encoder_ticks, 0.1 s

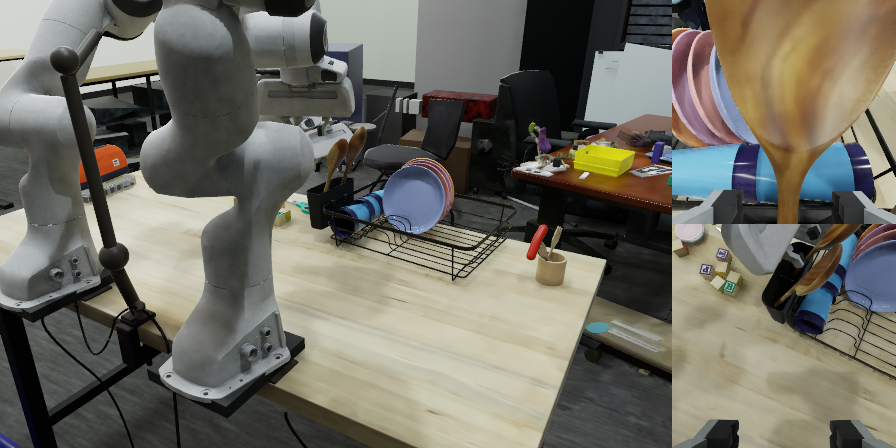R joints 37 -44 -24 -163 -21 130 53, 335 -162 322, 16 6 -99, 37 -93 1, 48. L joints 9 38 -39 -109 -35 148 147, 567 -109 171, -7 -67 -74, -100 8 2, 48. Camera -598 -808 593, 78 48 -39, 52 -85 -1
2473,1547,1773,198,1809,3522,2654,48,2149,2484,1605,805,1650,3736,3715,48

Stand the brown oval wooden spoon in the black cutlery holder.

2473,1547,1773,198,1809,3522,2654,49,2187,2429,1598,783,1639,3689,3720,48
